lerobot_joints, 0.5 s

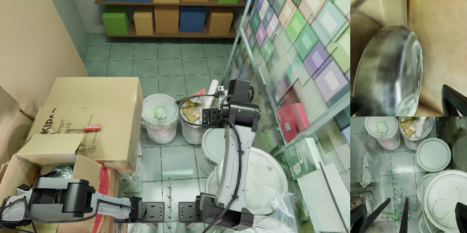R joints -12 76 98 -84 -6 -10, 272 -173 445, 47 0 -88, 0 -100 0, 98. L joints 93 113 74 -53 52 3, 110 489 211, 78 3 -62, 62 1 78, 76. Camera -94 1 1041, 54 -2 -84, -1 -100 2
{"right_j1.pos": -11.8, "right_j2.pos": 76.2, "right_j3.pos": 98.3, "right_j4.pos": -84.3, "right_j5.pos": -5.8, "right_j6.pos": -10.3, "right_grip.pos": 100, "left_j1.pos": 93.5, "left_j2.pos": 113.1, "left_j3.pos": 74.2, "left_j4.pos": -52.9, "left_j5.pos": 51.6, "left_j6.pos": 3.0, "left_grip.pos": 77}

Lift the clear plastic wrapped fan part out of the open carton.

{"right_j1.pos": -11.8, "right_j2.pos": 76.2, "right_j3.pos": 98.3, "right_j4.pos": -84.3, "right_j5.pos": -5.8, "right_j6.pos": -10.3, "right_grip.pos": 100, "left_j1.pos": 90.4, "left_j2.pos": 112.0, "left_j3.pos": 72.0, "left_j4.pos": -49.9, "left_j5.pos": 51.7, "left_j6.pos": -1.4, "left_grip.pos": 77}
